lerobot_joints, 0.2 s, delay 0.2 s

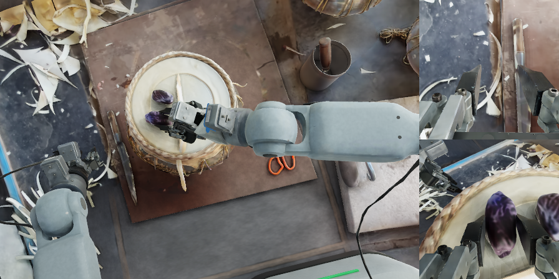R joints 1 89 -59 73 68 -27 10, 528 332 356, 39 72 -58, 89 -45 4, 32. L joints 52 -30 -7 -68 -60 36 6, 529 573 192, 56 4 -83, 6 -100 0, 39. Camera 339 254 1081, 15 -4 -99, -24 -97 0
{"right_j1.pos": 0.7, "right_j2.pos": 88.8, "right_j3.pos": -59.1, "right_j4.pos": 72.8, "right_j5.pos": 68.0, "right_j6.pos": -26.6, "right_j7.pos": 10.4, "right_grip.pos": 31, "left_j1.pos": 51.7, "left_j2.pos": -29.8, "left_j3.pos": -7.3, "left_j4.pos": -67.7, "left_j5.pos": -59.8, "left_j6.pos": 35.7, "left_j7.pos": 6.2, "left_grip.pos": 38}

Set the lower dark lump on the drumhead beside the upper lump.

{"right_j1.pos": 0.5, "right_j2.pos": 88.9, "right_j3.pos": -59.2, "right_j4.pos": 72.9, "right_j5.pos": 68.2, "right_j6.pos": -26.6, "right_j7.pos": 11.3, "right_grip.pos": 48, "left_j1.pos": 51.7, "left_j2.pos": -29.8, "left_j3.pos": -7.3, "left_j4.pos": -67.7, "left_j5.pos": -59.8, "left_j6.pos": 35.7, "left_j7.pos": 6.2, "left_grip.pos": 38}
